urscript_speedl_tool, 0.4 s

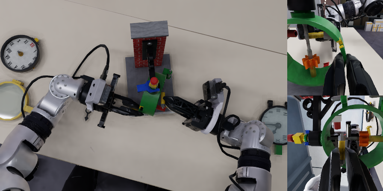R 51 735 143, -90 -18 40, -20 98 0, 8. L -9 751 122, 95 -1 -31, -31 0 -95, 5. Camera 848, 0 98 20, 100 0 0

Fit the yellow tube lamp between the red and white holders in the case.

speedl(in_tool([0.001, -0.009, 0.013, 0.08, -0.03, -0.01]), a=5) # right
rq_move(255) # right
speedl(in_tool([0.000, 0.000, 0.000, 0.00, 0.00, 0.00]), a=5) # left
rq_move(255) # left
